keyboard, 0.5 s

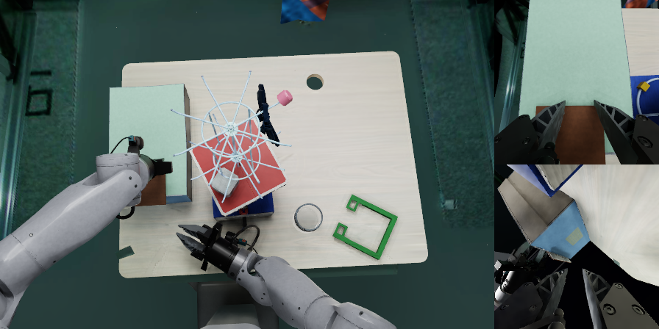R -161 1080 91, -88 12 46, -25 71 -66, 24. L -239 1038 243, -2 94 33, 100 0 6, 45. Camera 1163, 0 97 23, 100 0 0

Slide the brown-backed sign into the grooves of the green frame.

R> x1 L> d1 s4 x1
